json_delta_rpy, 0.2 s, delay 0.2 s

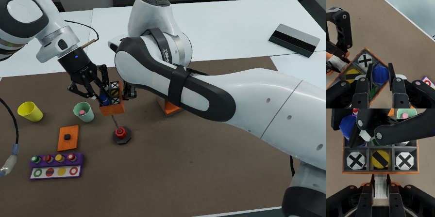R 533 91 273, -4 36 -93, 100 7 -2, 19. L 494 156 323, -46 -39 -80, -70 71 5, 26. Camera 145 -5 810, 51 -5 -86, -10 -99 0

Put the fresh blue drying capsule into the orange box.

{"right": {"position": {"x": 0.1, "y": 0.2, "z": 0.8}, "grip": 0.00}, "left": {"position": {"x": -0.1, "y": -0.1, "z": -0.3}, "grip": 0.45}}
